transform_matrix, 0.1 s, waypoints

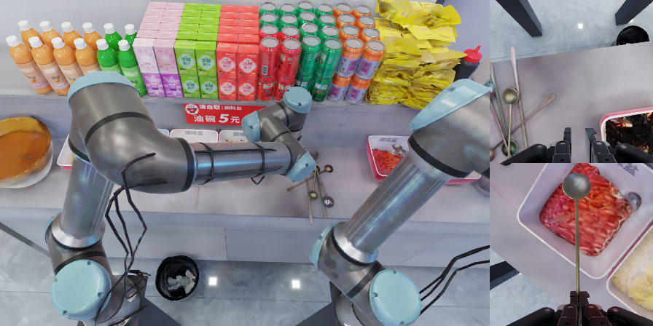R 465 -675 190, -16 7 -98, 59 -79 -16, 5. L 464 -137 181, 4 1 -100, 14 99 1, 19. Camera -132 1 1052, 56 -1 -83, 2 -100 3
right matrix: 0.789 0.592 -0.163 0.465 0.608 -0.791 0.071 -0.675 -0.087 -0.155 -0.984 0.190; gripper: 0.005
left matrix: -0.990 0.138 0.038 0.464 0.138 0.990 0.008 -0.137 -0.036 0.014 -0.999 0.181; gripper: 0.019

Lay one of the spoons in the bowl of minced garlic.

right matrix: 0.872 0.461 -0.165 0.461 0.474 -0.879 0.049 -0.711 -0.123 -0.121 -0.985 0.189; gripper: 0.000
left matrix: -0.990 0.139 0.025 0.467 0.139 0.990 0.015 -0.167 -0.023 0.018 -1.000 0.158
